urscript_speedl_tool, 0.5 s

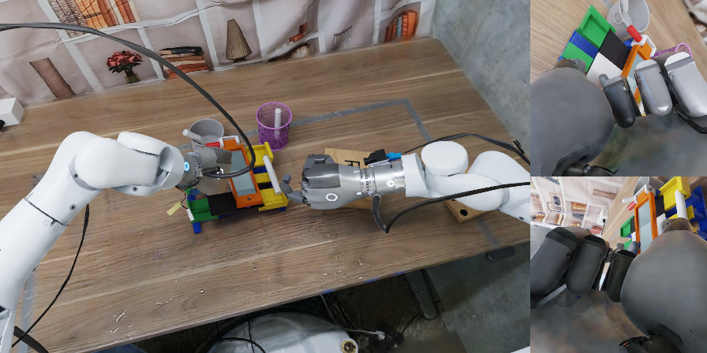R 69 705 476, -43 45 78, 90 15 40, 35, tips -36 -147 228, -31 -188 228, -10 -145 131, 11 -149 125, 27 -153 115. L -140 739 480, -41 75 52, 90 25 36, 27, tips -28 147 234, -27 181 234, -4 146 139, 19 148 135, 33 153 123. Camera 875, 0 83 55, 100 0 0

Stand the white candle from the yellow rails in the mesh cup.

speedl(in_tool([-0.052, -0.008, 0.094, 0.06, -0.65, 0.15]), a=5) # right
rq_move(170) # right
set_thumb([0.001, -0.002, -0.001]) # right
set_index([0.000, 0.000, 0.000]) # right
set_middle([0.000, 0.000, 0.000]) # right
set_ring([0.000, 0.000, 0.000]) # right
set_little([0.000, 0.000, 0.000]) # right
speedl(in_tool([0.000, -0.003, 0.001, 0.00, 0.00, 0.00]), a=5) # left
rq_move(179) # left
set_thumb([0.000, 0.000, 0.000]) # left
set_index([0.000, 0.000, 0.000]) # left
set_middle([0.000, 0.000, 0.000]) # left
set_ring([0.000, 0.000, 0.000]) # left
set_little([0.000, 0.000, 0.000]) # left
